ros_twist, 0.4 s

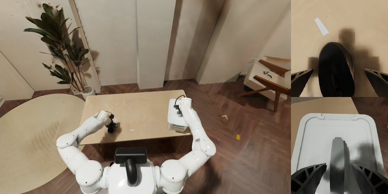R 582 -403 216, 48 -14 -87, -22 -98 3, 51. L 498 243 42, 21 -13 -97, -48 -88 1, 85. Camera -129 -52 1206, 65 -2 -76, -1 -100 2

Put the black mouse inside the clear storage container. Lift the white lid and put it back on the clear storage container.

right_twist: {linear: {x: 0.017, y: -0.002, z: -0.034}, angular: {x: 0.00, y: -0.01, z: 0.01}}
right_gripper: {position: 0.010}
left_twist: {linear: {x: 0.006, y: 0.000, z: -0.044}, angular: {x: 0.02, y: -0.01, z: 0.00}}
left_gripper: {position: 0.050}
